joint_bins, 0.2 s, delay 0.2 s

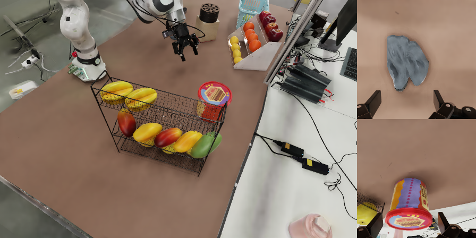R joints 35 -3 -10 -138 -64 149 -80, 547 -337 232, 60 -23 -77, 36 93 0, 86. L joints -35 15 -28 -146 19 158 -84, 182 117 44, 0 -1 -100, 7 -100 1, 86. Camera 855 -1143 871, -23 54 -81, 88 47 6

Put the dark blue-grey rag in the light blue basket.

128 128 128 128 128 128 128 255 124 136 136 131 135 133 123 254
